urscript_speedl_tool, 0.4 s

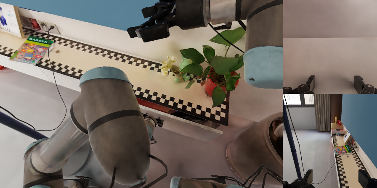R -11 223 348, -84 44 33, 37 1 93, 87. L 78 847 351, 22 77 60, -94 0 34, 76. Camera 1018, 1 85 52, 100 -1 0

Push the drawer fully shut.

speedl(in_tool([0.000, 0.000, 0.000, 0.00, 0.00, 0.00]), a=5) # right
rq_move(0) # right
speedl(in_tool([-0.028, -0.001, 0.023, 0.00, 0.00, 0.00]), a=5) # left
rq_move(32) # left
